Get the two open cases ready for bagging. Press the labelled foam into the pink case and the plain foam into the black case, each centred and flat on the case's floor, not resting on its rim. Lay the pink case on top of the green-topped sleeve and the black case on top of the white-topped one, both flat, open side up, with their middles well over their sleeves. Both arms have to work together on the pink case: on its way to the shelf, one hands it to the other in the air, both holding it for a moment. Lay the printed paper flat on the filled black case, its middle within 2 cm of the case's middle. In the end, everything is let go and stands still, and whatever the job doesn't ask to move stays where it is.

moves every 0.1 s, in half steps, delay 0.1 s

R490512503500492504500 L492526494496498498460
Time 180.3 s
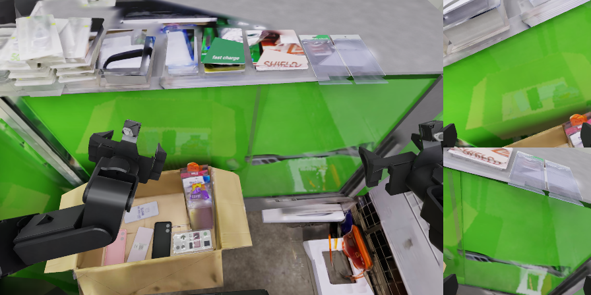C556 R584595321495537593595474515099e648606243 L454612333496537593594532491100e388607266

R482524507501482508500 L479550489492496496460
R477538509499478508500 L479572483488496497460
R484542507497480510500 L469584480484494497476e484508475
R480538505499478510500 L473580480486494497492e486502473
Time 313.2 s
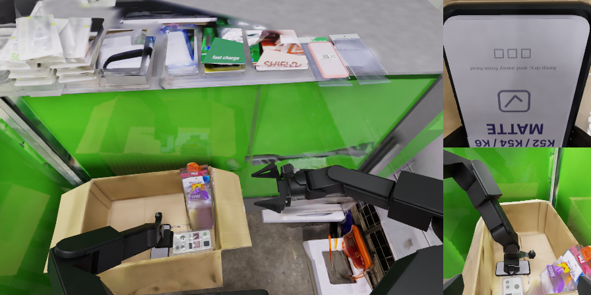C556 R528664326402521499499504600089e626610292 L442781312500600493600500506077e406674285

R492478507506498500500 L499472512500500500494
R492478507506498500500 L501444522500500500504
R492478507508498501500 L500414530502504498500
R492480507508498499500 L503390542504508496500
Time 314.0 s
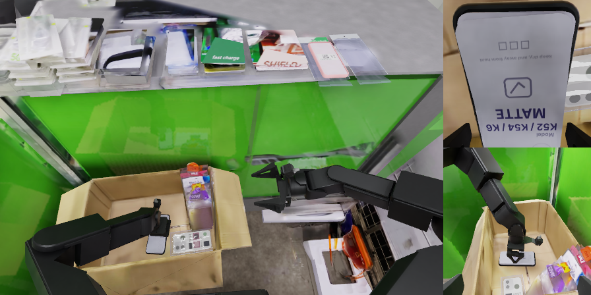C556 R528664326402521499499504600089e626610292 L440753319499600492600500491069e398654286

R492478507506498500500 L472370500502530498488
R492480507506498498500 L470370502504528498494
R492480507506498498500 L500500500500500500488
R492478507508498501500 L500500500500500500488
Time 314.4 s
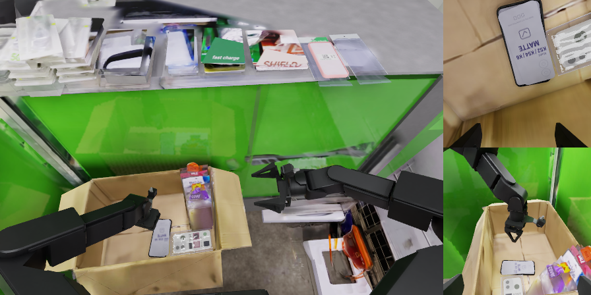C556 R528664326402521499499504600089e626610292 L435734321499600494597500477058e393640282

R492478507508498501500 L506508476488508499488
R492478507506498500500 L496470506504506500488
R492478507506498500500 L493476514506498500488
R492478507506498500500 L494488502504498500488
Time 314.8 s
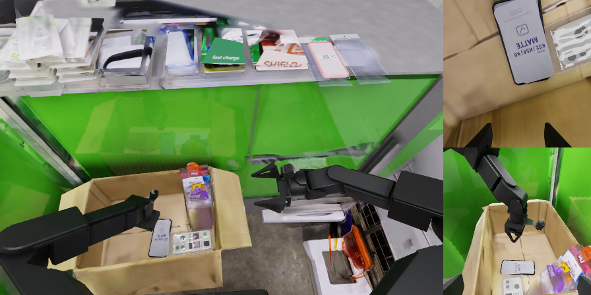C556 R528664326402521499499504600089e626610292 L437737319498599489597499474038e394641283

R492478507508498501500 L496488502504500498488
R492480507508498499500 L496488500502500498488
R492478507506498500500 L496488500502500498488
R492478507506498500500 L496488500502498498489
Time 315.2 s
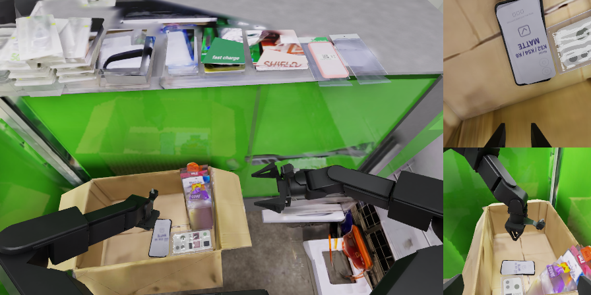C556 R528664326402521499499504600089e626610292 L436737319498599489597499474016e394641283

R492480507506498500500 L494488500502498500491
R492478507508498501500 L494488500502498500494
R492480507508498499500 L496488500502500498495
R492478507506498500500 L496488500
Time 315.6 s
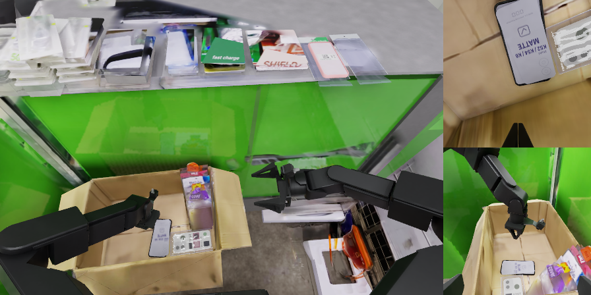C556 R528664326402521499499504600089e626610292 L436737319498599489597499474000e394641283

R492478507506498500500 L494488502
R492478507508498501500 L494488502
R492478507508498501500 L496514504504492500540
R492478507506498500500 L498542506506486500540
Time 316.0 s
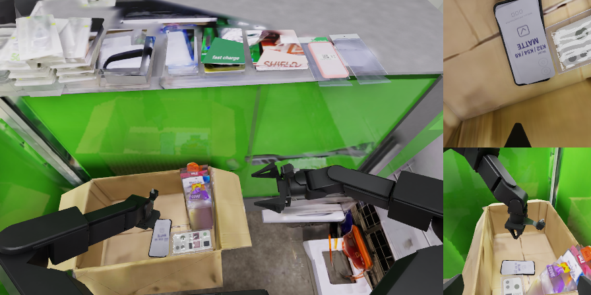C556 R528664326402521499499504600089e626610292 L436737319498600490597499474004e394642283

R492478507506498500500 L504564504504484498540
R492480507506498498500 L506576498500484498540
R492480507508498499500 L508554506502488500540
R492480507508498501500 L505552512504486500538
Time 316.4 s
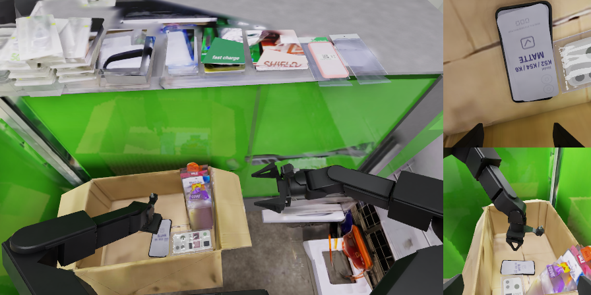C556 R528664326402521499499504600089e626610292 L437749319499600493599500483064e396649285

R492476507506498500500 L505558512504482498521
R492478507506498500500 L504558506502486500508
R492478507508498501500 L504550502500490500500
R492478507508498501500 L501538508502492500500
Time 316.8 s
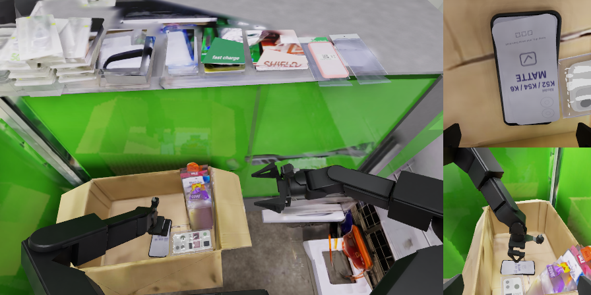C556 R528664326402521499499504600089e626610292 L438761320500600495600500492093e400658287

R492478507506498500500 L503532508502492500500
R492478507506498500500 L504526504
R492480507506498498500 L504516504
R491480509508498499500 L502514504
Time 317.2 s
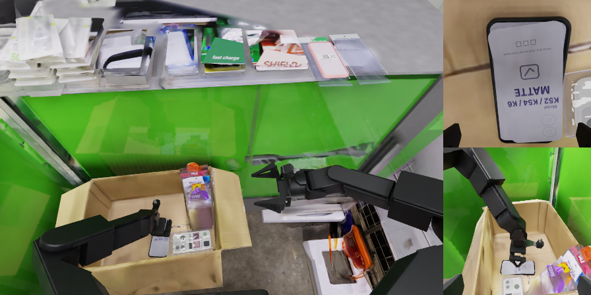C556 R528664326402521499499504600089e626610292 L438767321499600495600501495093e402662287

R492478507508498501500 L502512504
R492478507506500500500 L506514502
R492478507506498500500 L506512502
R492478505506498500500 L506512502
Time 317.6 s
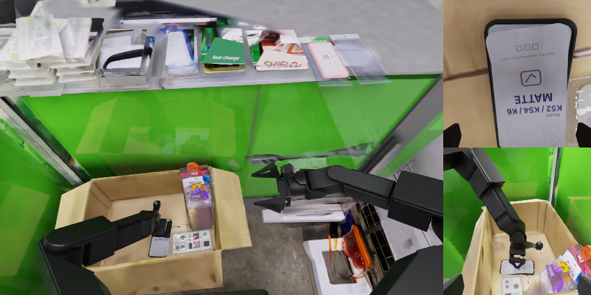C556 R528664326402521499500504600089e626610292 L439770321499600496600501495093e404664288

R492478505506498500500 L504512502
R492478505508498501500 L502506502
R492478505508498501500
R492478505506498500500 L502496504
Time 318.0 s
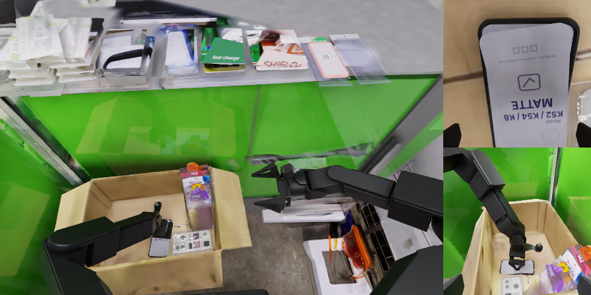C556 R528664326402521499500504600089e626610292 L439772321499600495600501495093e405666288

R492478505506498500500 L502496504
R492478505506498500500 L502496504
R492478505506498500500 L502496504
R492480505506498500500 L502496504
R492480505506498500500 L502498504
R492480505506498498500
R492480503506498498500
R492478503506496500500
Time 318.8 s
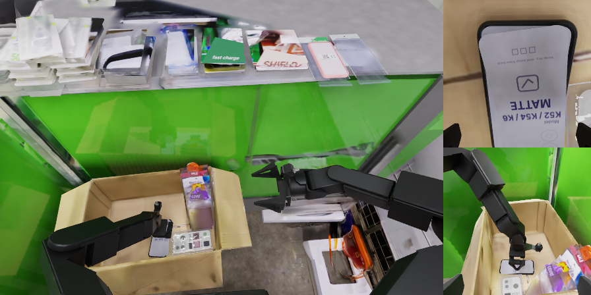C556 R528664326402521499500504600089e626610292 L439772321499600496600501496093e405666288

R492476505506496500500
R492478507508498501500
R491478509508500501500
R492478507506498500500
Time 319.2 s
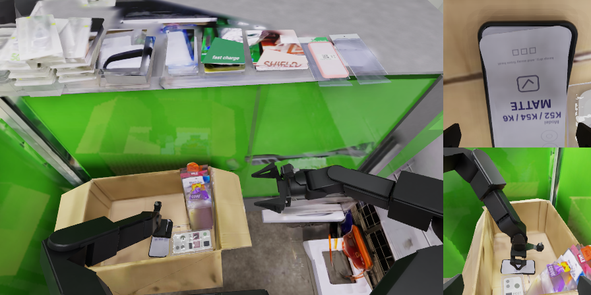C556 R528664326402521499500504600089e626610292 L439772321499600496600501496093e405666288

R492478503506498500500
R492480505506498500500
R492478505508498501500
R492478505508498501500
R492478505506498500500
R492478505506498500500
R492478505506498500500
R492478503506498500500
R492480503506496500500
R492478503506496500500
R492478507506498500500
R492480507508498499500
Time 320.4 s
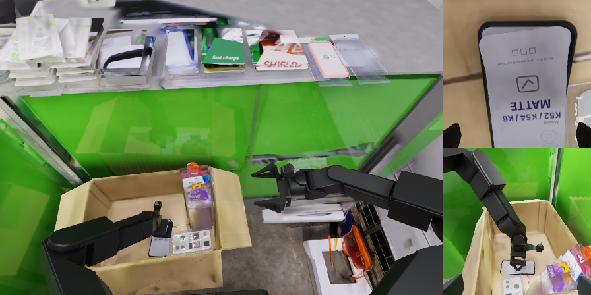C556 R528664326402521499500504600089e626610292 L439772321499600496600501496093e405665288

R492480507508498499500
R492478507506498500500 L498482500
R492478507506498500500 L496464498
R492478507508498501500 L498476494
R492478507508498501500 L506490494
R492478507506498500500 L495504488
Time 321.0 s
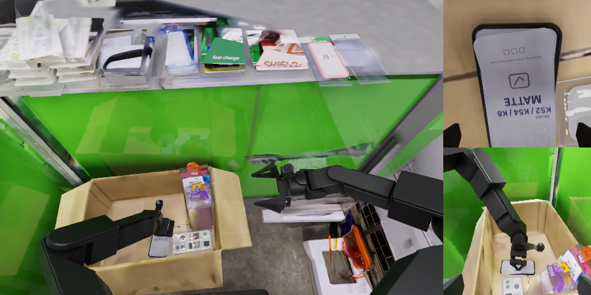C556 R528664326402521499500504600089e626610292 L441769322500600496600500495093e404664288

R492478507506498500500 L495508488
R492478507506498500500 L497512492
R492480507506498500500 L497516490
R492480507508498499500 L493520488
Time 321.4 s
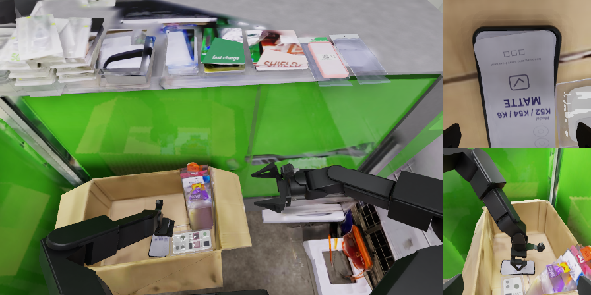C556 R528664326402521499500504600089e626610292 L441769322500600497600500495093e404664288

R492480507508498499500 L493514488
R492478507506498500500 L497508492
R492478507506498500500 L501506492
R492478507508498501500 L501504492
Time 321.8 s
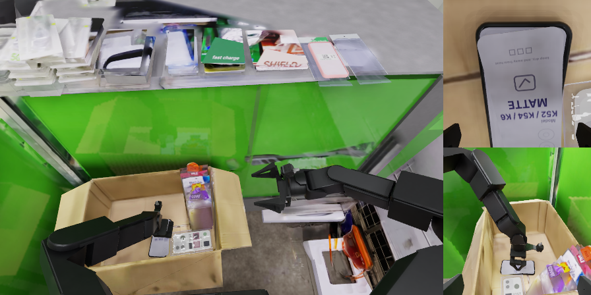C556 R528664326402521499499504600089e626610292 L440771321499600496600501496093e404665288

R492478507508498501500 L499504492
R492478507506498500500 L501506492
R492478507506498500500 L501504492
R492478507506498500500 L501504492
R492480507506498500500 L501504492
R492480507508498499500 L501504492
R492480507508498499500 L501504492
R492478507506498500500 L501504492
R492476507506498500500 L500504494
R492478507508498501500
R492478507508498501500
R492478507506498500500
R492478507506498500500
R492478507506498500500
R492478507508498501500
R492480507508498499500
R492478507506498500500
R492478507506498500500
R492478507508498501500
R492478507508498501500
R492478507506498500500
R492478507506498500500 L496482502
R492480507506498498500 L494464502
R492480507508498499500 L496474504
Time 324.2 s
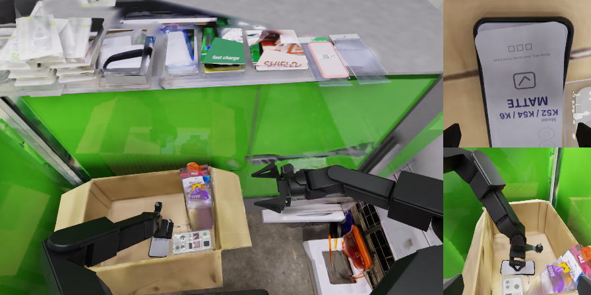C556 R528664326402521499499504600089e626610292 L440771320499600495600501496093e404666288

R492478507508498501500 L500488506
R492476507506498500500 L492498503
R492478507506498500500 L492504501
R492478507508498501500 L496506504
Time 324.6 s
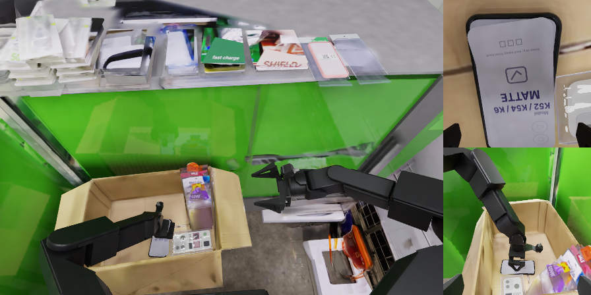C556 R528664326402521499499504600089e626610292 L442770320500600495600500495093e404665288

R492478507508498501500 L496510504
R492478507506498500500 L490514501
R492478507506498500500 L492510499
R492478507508498501500 L496504502
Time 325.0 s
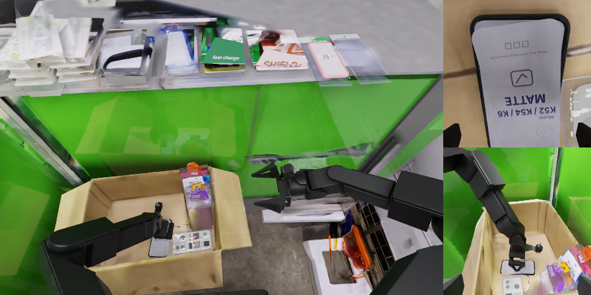C556 R528664326402521499499504600089e626610292 L440772319499600495600500496093e404666288

R492478507508498501500 L500500504
R492478507506498500500
R492478507506498500500
R492480507506498498500
R492480507506498498500
R492480507508498501500
R492478507508498501500
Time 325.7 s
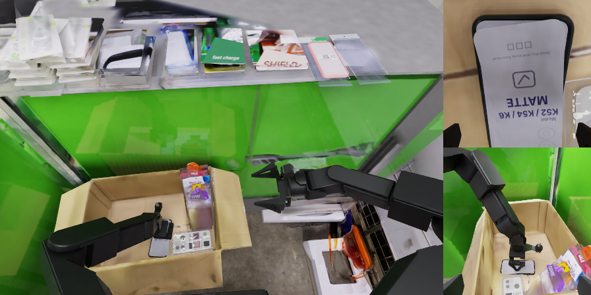C556 R528664326402520499499504600089e626610292 L440772320499600496600501496093e404666288

R492478507506498500500
R492478507506498500500
R492478507508498501500
R492480507508498501500
R492478507506498500500
R492480507506498498500
R492480507506498498500
R492478507508498501500
R492478507508498501500
R492478507506498500500
R492478507506498500500
R492478507506498500500
R492480507508498501500
R492480507508498499500
R492478507506498498500
R492478507506498500500
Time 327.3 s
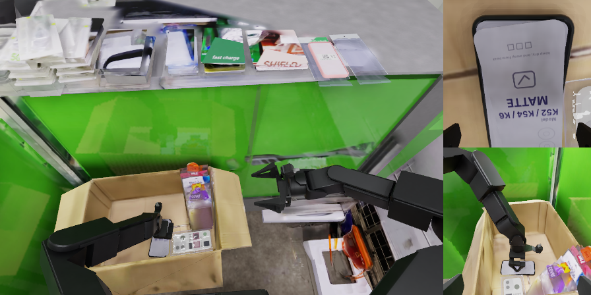C556 R528664326402521499499504600089e626610292 L440772320499600496600501496093e404666288

R492478507508498501500
R491478509508498501500
R492478507506498500500 L500510500
R492478507506498500500 L500520502498500500500
R492478507508498501500 L500518498
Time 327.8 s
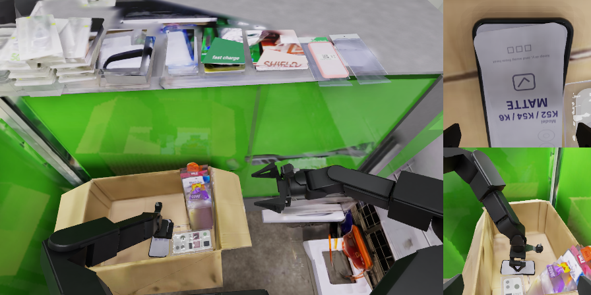C556 R528664326402521499499504600089e626610292 L440772321500600496600500496093e405666288

R491480509508500501500 L499520492
R492478507506498500500 L499520492
R492478505506498500500 L499520492
R492480507506498500500 L501520492
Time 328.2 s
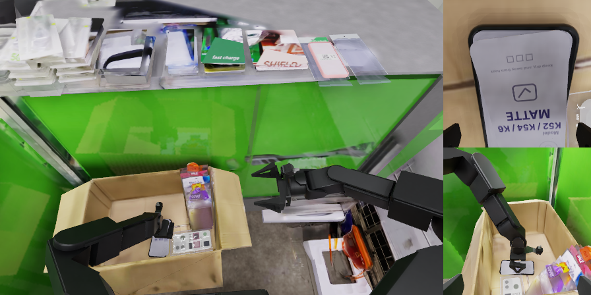C556 R528664326402521499500504600089e626610292 L440775321499600496600500496093e406668289

R492478505506498500500 L498518494
R492480507506498498500 L499520492
R492480505506498498500 L499514492
R492478505508498501500 L501508492
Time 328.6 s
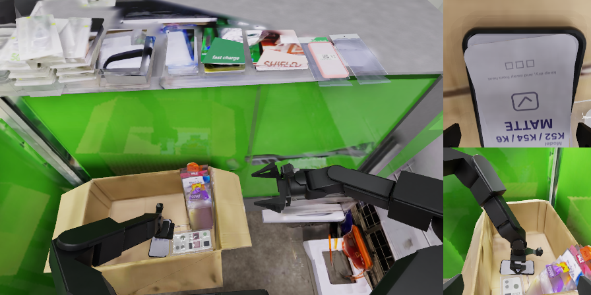C556 R528664326402521499500504600089e626610292 L440778321499600496600501496093e408670289

R492478505508498501500 L500506494
R492478505506498500500 L500504494
R492478505506498500500 L500504494
R492478505506498500500 L501504492
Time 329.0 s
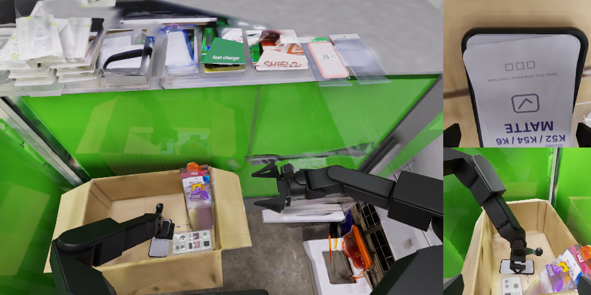C556 R528664326402521499500504600089e625610292 L440778321499600496600501496093e408670289

R492478505506498500500 L501504492
R492478505506498500500 L501504492
R492478505506498500500 L501504492
R492478505506498500500 L501504492
R492478505506498500500 L501504492
R492478505506498500500 L500502494
R494484504506498500500
R496492504
